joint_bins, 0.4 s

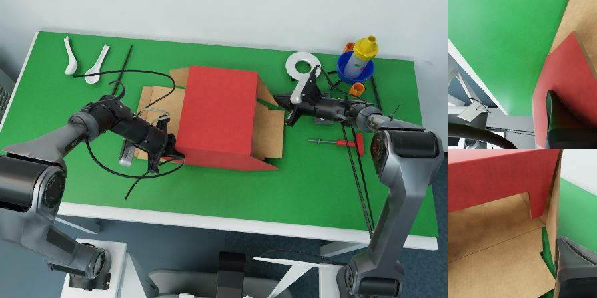R joints 1 129 -71 -86 -55 43, 461 -121 46, 38 82 -43, 91 -42 -1, 0. L joints -8 98 -51 -47 54 -65, 268 130 76, -4 -59 -80, 100 -5 -1, 3. Camera -30 1 861, 38 2 -93, 7 -100 0

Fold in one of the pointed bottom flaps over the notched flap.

150 118 154 171 141 104 0 128 128 128 128 128 128 0
